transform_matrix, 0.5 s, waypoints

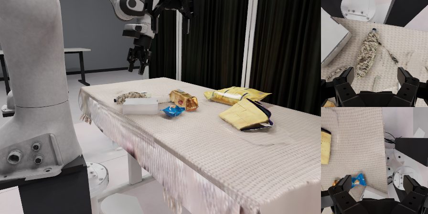R 328 -254 297, -2 1 -100, -100 0 2, 85. L 378 153 135, -29 -2 -96, -24 97 5, 72. Camera 6 -824 287, 43 85 -29, 89 -45 0
right matrix: 0.003 -1.000 -0.016 0.328 -1.000 -0.004 0.012 -0.254 -0.012 0.016 -1.000 0.297; gripper: 0.085
left matrix: -0.926 -0.242 -0.289 0.378 -0.247 0.969 -0.020 0.153 0.285 0.053 -0.957 0.135; gripper: 0.072

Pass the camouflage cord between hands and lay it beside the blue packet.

left matrix: -0.938 0.051 -0.342 0.389 0.050 0.999 0.012 0.125 0.342 -0.005 -0.940 0.077
